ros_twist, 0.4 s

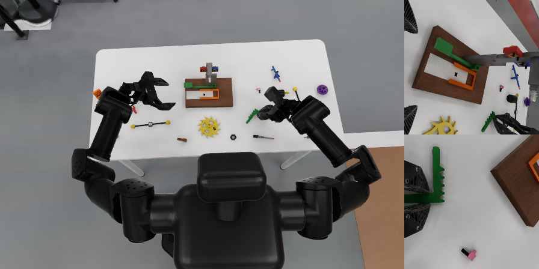R 469 -220 14, 32 40 -86, 77 -64 -1, 14. L 536 179 97, 26 -76 -59, -94 -33 2, 95. Camera -24 57 1250, 30 0 -95, -2 -100 -1

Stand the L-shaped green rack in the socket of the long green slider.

right_twist: {linear: {x: 0.000, y: 0.001, z: 0.026}, angular: {x: 0.00, y: 0.00, z: 0.00}}
right_gripper: {position: 0.000}
left_twist: {linear: {x: 0.000, y: 0.000, z: 0.000}, angular: {x: 0.00, y: 0.00, z: 0.00}}
left_gripper: {position: 0.095}
